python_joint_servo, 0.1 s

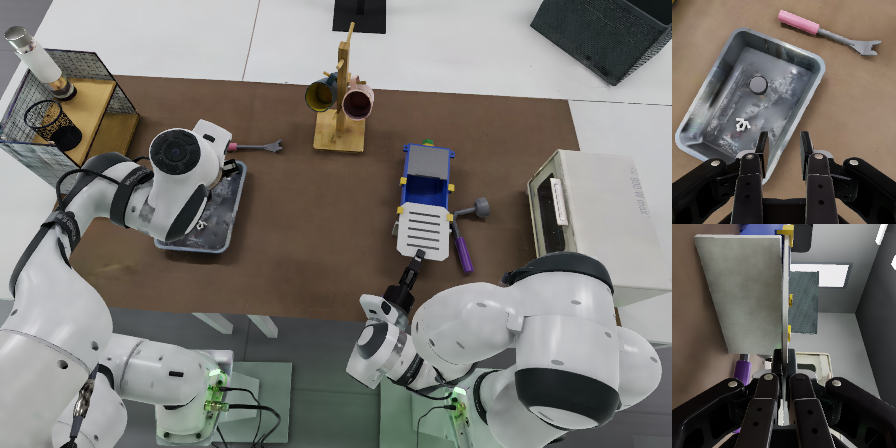R joints 44 9 31 -157 -80 85 76, 321 -194 84, 90 -42 -6, 6 -1 100, 5. L joints -9 -41 -11 -151 10 130 -45, 414 319 252, 40 18 -90, 43 -90 0, 30. Camera -40 12 1045, 41 1 -91, 6 -100 1
right.servo_j([0.763, 0.161, 0.548, -2.748, -1.388, 1.482, 1.319])
right.gripper.move(0.005)
left.servo_j([-0.151, -0.722, -0.188, -2.636, 0.179, 2.266, -0.787])
left.gripper.move(0.030)

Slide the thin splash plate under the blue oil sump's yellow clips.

right.servo_j([0.733, 0.197, 0.505, -2.730, -1.455, 1.479, 1.354])
right.gripper.move(0.000)
